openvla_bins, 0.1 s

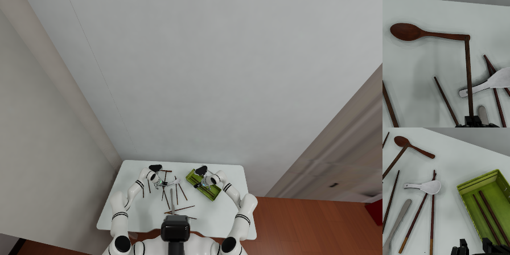R 44 452 1207, -35 46 82, 84 -24 49, 28. L -219 467 1244, 14 53 84, 99 -8 -12, 5. Camera 1306, 0 -70 -72

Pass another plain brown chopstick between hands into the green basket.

123 126 123 125 131 136 116 136 123 123 128 133 125 0
